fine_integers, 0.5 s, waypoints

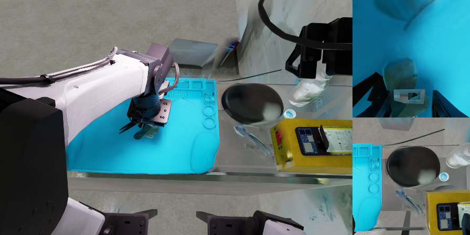R 275 -225 303, 46 1 -89, -1 -100 -2, 98. L 285 78 32, 3 0 -100, -17 -99 0, 40. Camera 64 5 550, 41 1 -91, 3 -100 0
27515,-22503,30261,-30344,285,-7422,9820,28543,7819,3224,-31289,2643,-408,3997

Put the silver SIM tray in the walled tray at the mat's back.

27509,-22500,30261,-30344,286,-7420,9820,28218,7939,2530,-31238,2639,-93,3965
